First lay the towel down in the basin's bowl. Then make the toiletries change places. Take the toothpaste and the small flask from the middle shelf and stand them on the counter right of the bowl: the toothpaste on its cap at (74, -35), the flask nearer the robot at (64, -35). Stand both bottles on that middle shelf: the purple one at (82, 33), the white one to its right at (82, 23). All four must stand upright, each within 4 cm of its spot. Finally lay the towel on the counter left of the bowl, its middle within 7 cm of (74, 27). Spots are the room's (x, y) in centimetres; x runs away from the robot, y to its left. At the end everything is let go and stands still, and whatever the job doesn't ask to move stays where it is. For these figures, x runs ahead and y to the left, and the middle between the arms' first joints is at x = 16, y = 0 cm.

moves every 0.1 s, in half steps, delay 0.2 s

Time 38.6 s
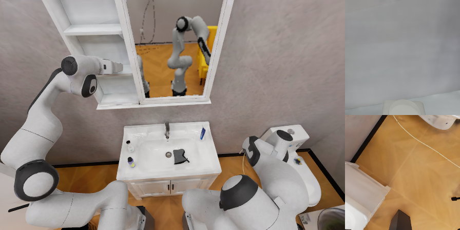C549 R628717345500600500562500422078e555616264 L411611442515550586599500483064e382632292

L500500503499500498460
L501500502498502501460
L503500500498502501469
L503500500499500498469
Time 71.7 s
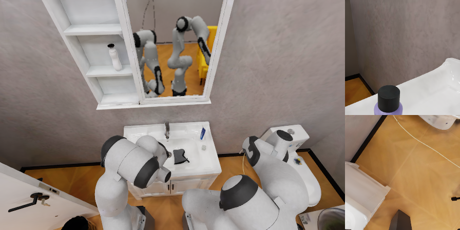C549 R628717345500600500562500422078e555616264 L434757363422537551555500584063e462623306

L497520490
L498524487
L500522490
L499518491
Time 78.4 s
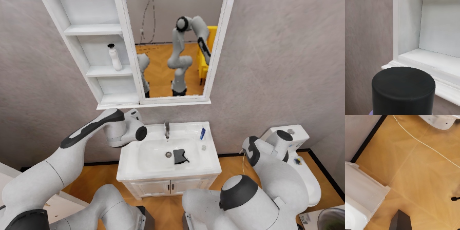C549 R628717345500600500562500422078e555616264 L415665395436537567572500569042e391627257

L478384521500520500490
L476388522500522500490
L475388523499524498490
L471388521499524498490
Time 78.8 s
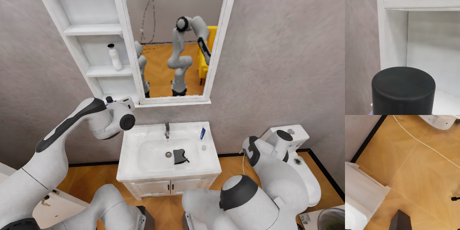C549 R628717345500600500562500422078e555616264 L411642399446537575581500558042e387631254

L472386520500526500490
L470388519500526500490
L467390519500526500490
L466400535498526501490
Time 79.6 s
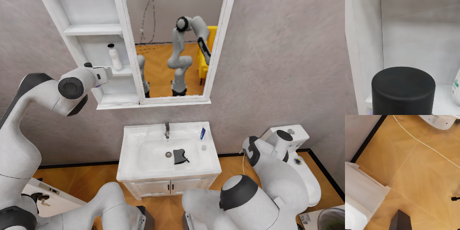C549 R628717345500600500562500422078e555616264 L399599410475537589596500526042e378635265

L483492572500506500490
L482500567
L487504557
L490502544
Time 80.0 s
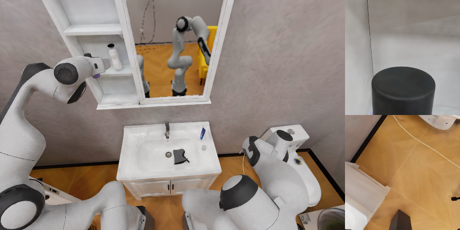C549 R628717345500600500562500422078e555616264 L396596424480538590598500522042e379633277

L493500525
L492500520
L491502521
L492502526
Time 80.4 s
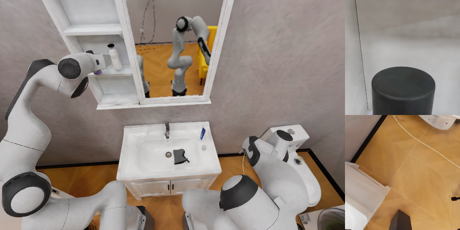C549 R628717345500600500562500422078e555616264 L395597432480538590598500521042e380632284

L495500521
L493498515
L493500515
L494502516
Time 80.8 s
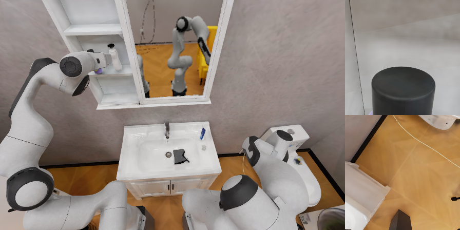C549 R628717345500600500562500422078e555616264 L394597436480538590598500521042e381632288

L496502518500502500490
L494500509
L495500504
hold
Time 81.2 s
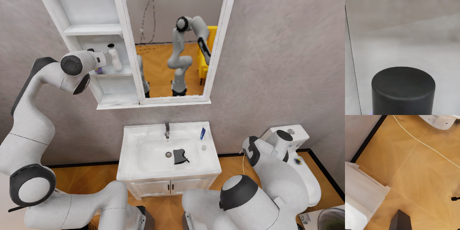C549 R628717345500600500562500422078e555616264 L394598439481538591598500521042e381632290

hold
hold
hold
L498504501
L498508501
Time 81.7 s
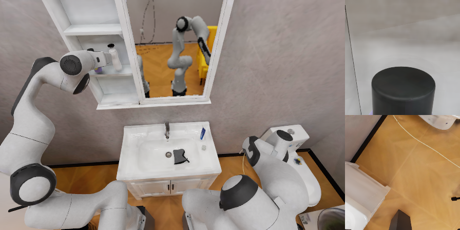C549 R628717345500600500562500422078e555616264 L393598439481538591598500520042e381632290

L498512501
L500512500
L500510500
L500510500
L498514501
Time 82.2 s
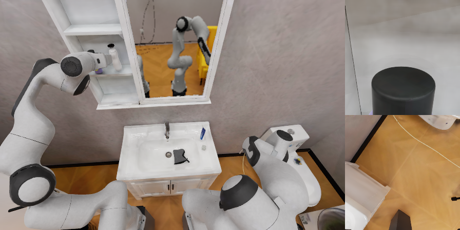C549 R628717345500600500562500422078e555616264 L393599439481538591598500520042e381632290

L500500500
hold
hold
hold
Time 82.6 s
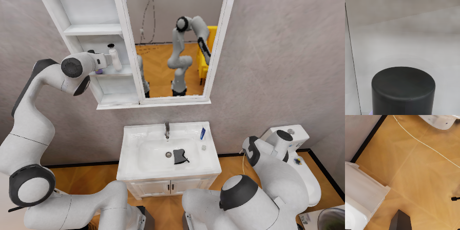C549 R628717345500600500562500422078e555616264 L393599439481537591598500520042e381632289

L500500500500500500522
L500500500500500500522
L500500500500500500522
L500500500500500500507
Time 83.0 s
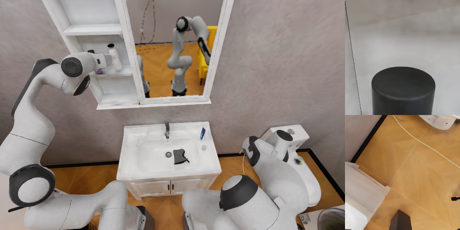C549 R628717345500600500562500422078e555616264 L393599439481537591598500520049e381632289

hold
hold
L505500472
L512502445
L513502422
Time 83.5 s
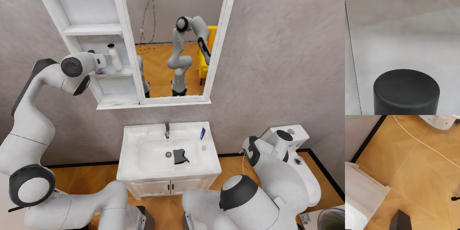C549 R628717345500600500562500422078e555616264 L394599438481537591598500520063e380632288

L514504423
L516504429
L516506429
L514506433
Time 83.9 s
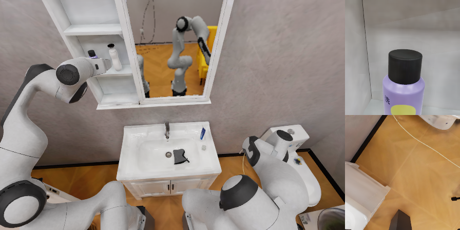C549 R628717345500600500562500422078e555616264 L396599424481537591598500520063e378633277

L511504443
L508504457
L505504476
L503504480
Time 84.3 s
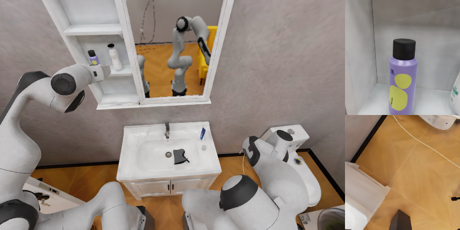C549 R628717345500600500562500422078e555616264 L399599412481537591598500520063e377636267

L505504479
L505502476
L505504479
L504504485
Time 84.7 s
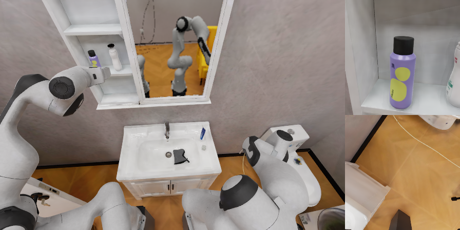C549 R628717345500600500562500422078e555616264 L400599408481537591598500520063e376637264

L504502485
L503502483
L503502483
L503504490
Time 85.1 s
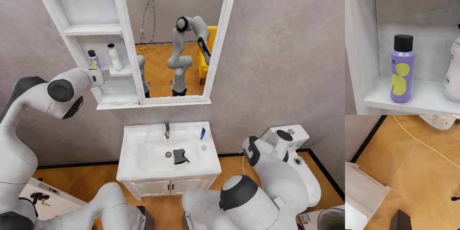C549 R628717345500600500562500422078e555616264 L400599405481537591598500520063e376638261

L499502496
hold
hold
R495502514499496498500e500498510
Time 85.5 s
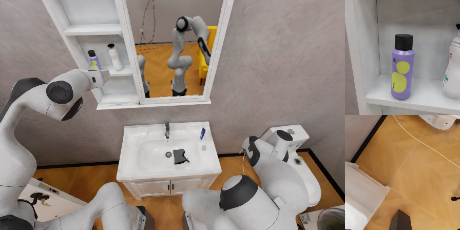C549 R628717345500600500562500422078e555616265 L401599403481537591598500520063e376639260

R481506548500490497500e501492536
R457518600501478494500e503484576
R428534646503468493500e501482618
R396554674503462493500e490488647
R360578682504456495500e478500664
